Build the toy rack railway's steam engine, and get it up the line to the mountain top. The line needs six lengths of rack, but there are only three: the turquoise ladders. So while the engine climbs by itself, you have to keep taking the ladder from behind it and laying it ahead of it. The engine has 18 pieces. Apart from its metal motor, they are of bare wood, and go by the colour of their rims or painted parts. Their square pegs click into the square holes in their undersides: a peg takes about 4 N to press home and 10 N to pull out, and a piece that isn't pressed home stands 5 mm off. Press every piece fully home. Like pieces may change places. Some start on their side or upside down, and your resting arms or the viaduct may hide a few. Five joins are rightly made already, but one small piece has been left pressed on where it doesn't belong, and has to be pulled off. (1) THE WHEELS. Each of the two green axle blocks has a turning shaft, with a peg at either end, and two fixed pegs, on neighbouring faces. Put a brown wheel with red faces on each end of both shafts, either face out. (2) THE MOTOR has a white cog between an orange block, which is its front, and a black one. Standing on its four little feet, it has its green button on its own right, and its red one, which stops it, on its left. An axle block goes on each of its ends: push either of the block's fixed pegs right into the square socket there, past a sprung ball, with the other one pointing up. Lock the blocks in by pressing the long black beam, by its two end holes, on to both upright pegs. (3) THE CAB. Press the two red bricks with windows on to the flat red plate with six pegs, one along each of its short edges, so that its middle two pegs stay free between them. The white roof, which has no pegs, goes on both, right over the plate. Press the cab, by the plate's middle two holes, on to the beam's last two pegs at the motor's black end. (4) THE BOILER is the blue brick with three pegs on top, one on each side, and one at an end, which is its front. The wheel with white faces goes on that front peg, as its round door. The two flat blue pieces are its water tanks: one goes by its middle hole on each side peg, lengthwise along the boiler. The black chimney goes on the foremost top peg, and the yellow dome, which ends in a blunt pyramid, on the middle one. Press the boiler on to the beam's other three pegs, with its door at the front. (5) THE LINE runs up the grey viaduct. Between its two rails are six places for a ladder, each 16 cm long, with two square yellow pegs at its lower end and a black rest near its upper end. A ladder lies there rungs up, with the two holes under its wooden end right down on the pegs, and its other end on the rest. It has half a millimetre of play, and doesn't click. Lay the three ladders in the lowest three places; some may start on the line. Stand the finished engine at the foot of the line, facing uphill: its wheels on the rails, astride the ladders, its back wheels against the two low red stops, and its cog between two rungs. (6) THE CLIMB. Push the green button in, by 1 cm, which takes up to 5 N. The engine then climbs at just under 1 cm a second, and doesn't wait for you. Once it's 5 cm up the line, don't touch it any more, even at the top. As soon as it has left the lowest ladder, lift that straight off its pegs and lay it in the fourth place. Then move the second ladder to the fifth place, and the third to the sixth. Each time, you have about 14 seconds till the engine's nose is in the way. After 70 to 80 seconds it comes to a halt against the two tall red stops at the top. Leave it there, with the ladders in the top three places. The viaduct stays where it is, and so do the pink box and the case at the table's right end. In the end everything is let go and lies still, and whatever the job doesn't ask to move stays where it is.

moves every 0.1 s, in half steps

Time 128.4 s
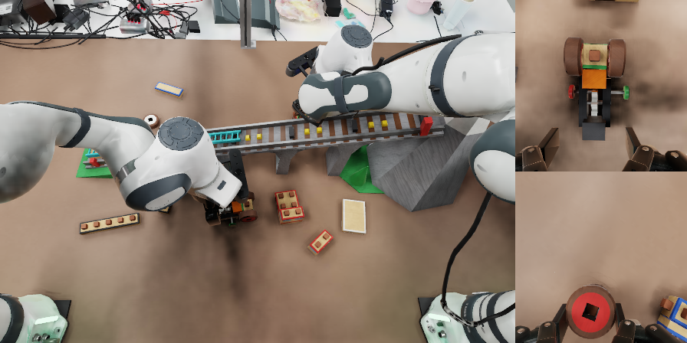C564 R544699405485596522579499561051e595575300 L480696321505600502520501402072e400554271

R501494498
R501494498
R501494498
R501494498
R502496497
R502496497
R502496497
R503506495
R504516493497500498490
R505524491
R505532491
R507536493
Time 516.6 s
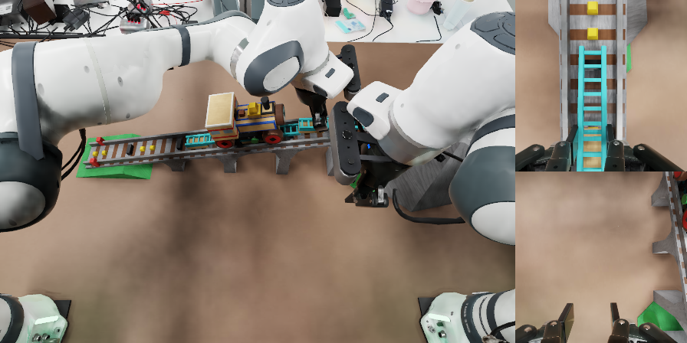C564 R550635307487599500501500600042e657550241 L549660363535594500499501400031e424590299

L512488503
L511488502
L511488502
L511488502
L511488502
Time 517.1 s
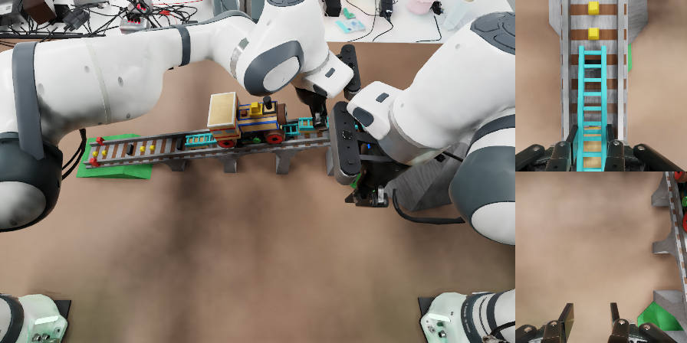C564 R550635307487599500501500600042e657550241 L549660364535594500499501400031e424591299

L512488500
L511488497
L509490496
L505494496
L502496497
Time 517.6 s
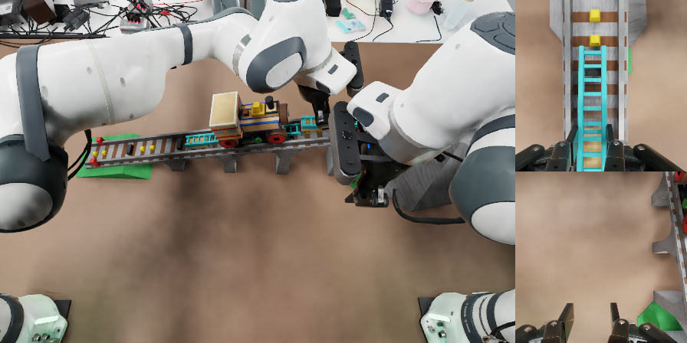C564 R550635307487599500501500600042e657550241 L550659364536593500498500400031e425592299

hold
hold
hold
L496506500
L492514498
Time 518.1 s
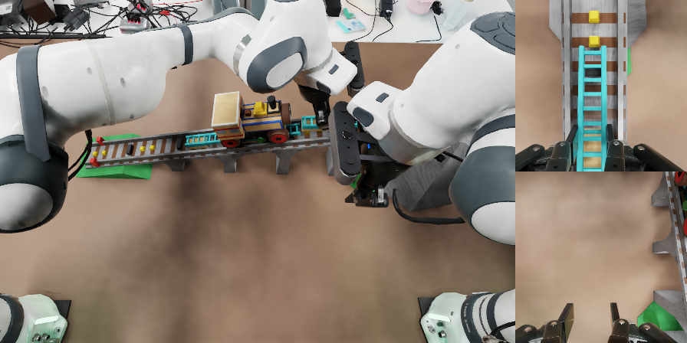C564 R550635307487599500501500600042e657550241 L550659364536593500498500400031e425592299

L492518498
L494522499
L494520501
L496516502
L496516502
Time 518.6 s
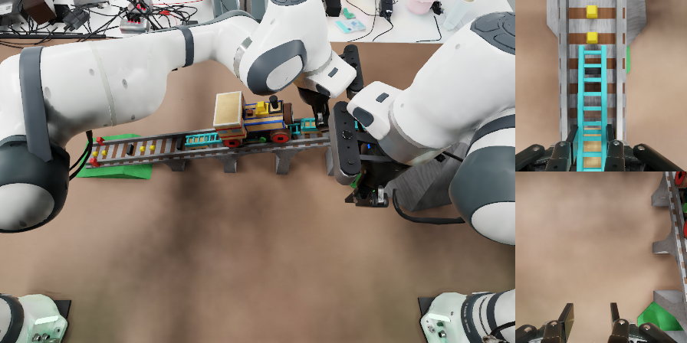C564 R550635307487599500501500600042e657550241 L550661363535594499498500400031e425593299

L496516502
L496516502
L496514502
L496514502
L494512501
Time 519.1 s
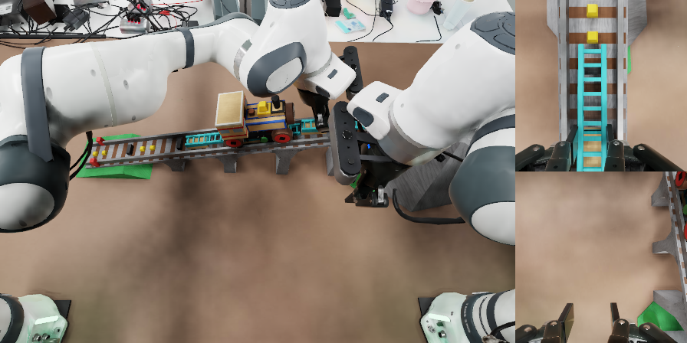C564 R550635307487599500501500600042e657550241 L550662363536593499498500400031e425593299

L494508501
L494504501
L496504500
L496502500
L496502500
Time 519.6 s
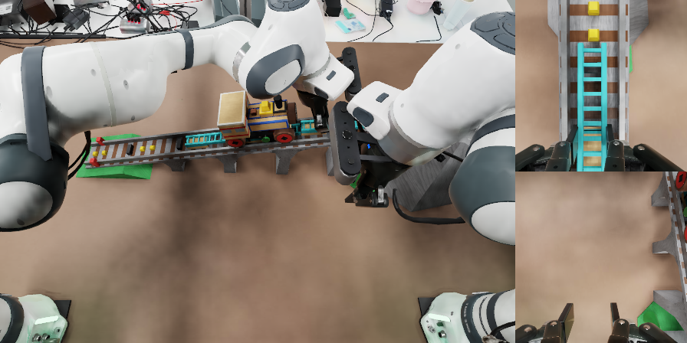C564 R550635307487599500501500600042e657550241 L550662364536593500499500400031e424592300

L496500500
L496500500
L496500500
L496500500
L497498501
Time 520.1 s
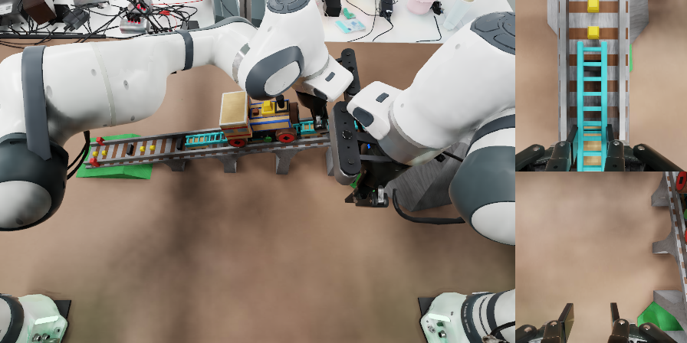C564 R550635307487599500501500600042e657550241 L550663364536593500499500400031e424592300

L498494499
L500500500
L502508501
L502508501
L502508501
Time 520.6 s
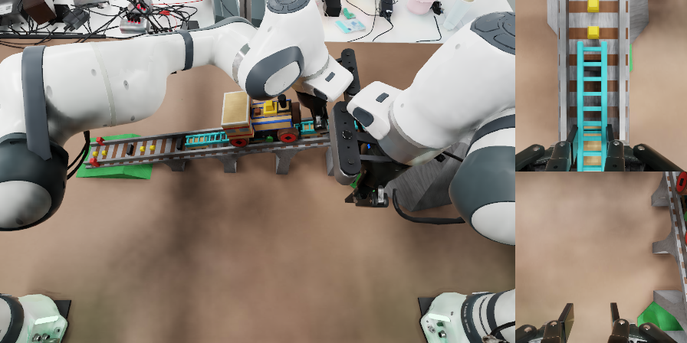C564 R550635307487599500501500600042e657550241 L550663364536593500499500400031e424592300

L502508501498500499514
L502508501498500499512
L502506501498500499512
L502504501498500499506
L506498501
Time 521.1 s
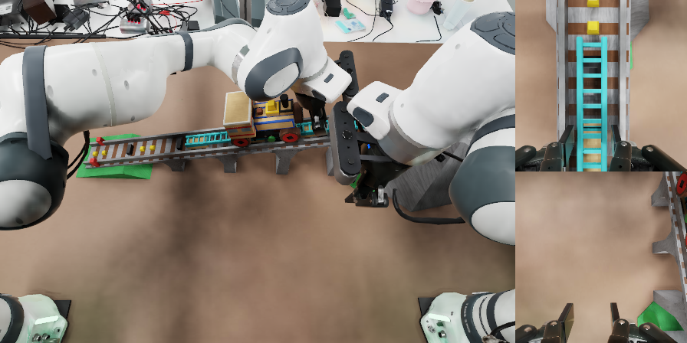C564 R550635307487599500501500600042e657550241 L549665364535594499499500400043e424592300

L507498500
L507496500
L507496500
L507496500
L506496501
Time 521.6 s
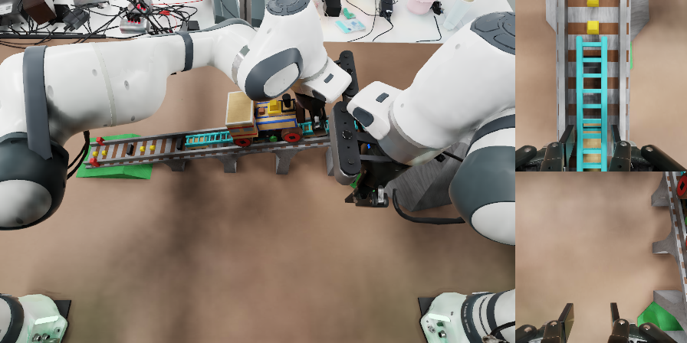C564 R550635307487599500501500600042e657550241 L549665364535594499499500400042e424592300

L506496501
L502480501
L499464502
L486420501503500495500
L473380498505500491500
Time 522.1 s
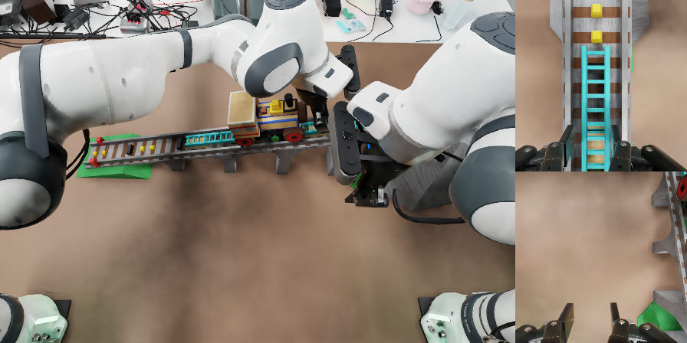C564 R550635307487599500501500600042e657550241 L550660365538592500499501400042e422590300

L451330496513500480500
L431294490521498470500
L373310478519494477500
L318344468516490486500
R482504506 L264420460506484506500
